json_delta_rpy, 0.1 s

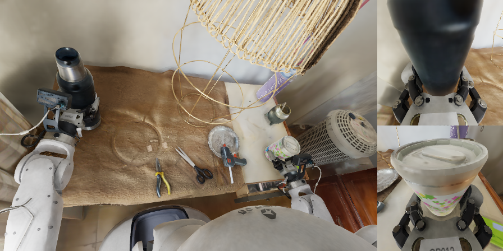R 343 -456 46, 99 6 -14, 6 -100 0, 97. L 524 323 154, 97 -25 0, -25 -97 0, 91. Camera 149 197 701, 41 -32 -85, -14 -95 29

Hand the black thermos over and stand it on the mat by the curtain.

{"right": {"position": {"x": -0.3, "y": -0.2, "z": 0.0}, "rotation": {"roll": 0.1, "pitch": -0.1, "yaw": 0.1}, "grip": 0.43}, "left": {"position": {"x": -0.3, "y": 0.0, "z": -1.2}, "rotation": {"roll": 0.0, "pitch": 0.2, "yaw": 0.1}, "grip": 0.85}}
